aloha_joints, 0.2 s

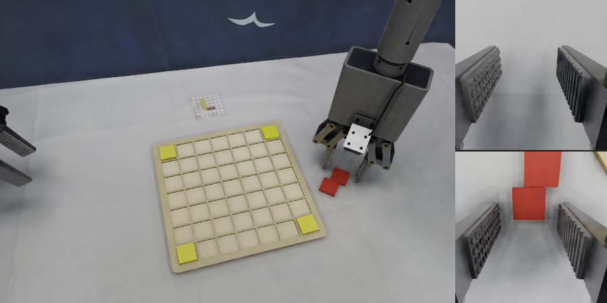R joints -47 94 85 -76 23 113 -115, 484 -164 21, -4 3 -100, 57 82 0, 44. L joints 30 97 -111 -73 -23 123 66, 516 304 88, 0 -37 -93, -100 -5 2, 42. Camera 186 62 519, 58 -8 -81, -15 -99 -1
[0.526, 1.692, -1.933, -1.283, -0.399, 2.150, 1.153, 0.51, -0.823, 1.634, 1.478, -1.333, 0.399, 1.964, -2.009, 0.54]

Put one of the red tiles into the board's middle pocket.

[0.526, 1.692, -1.933, -1.283, -0.399, 2.150, 1.153, 0.54, -0.829, 1.636, 1.477, -1.331, 0.397, 1.954, -2.009, 0.57]
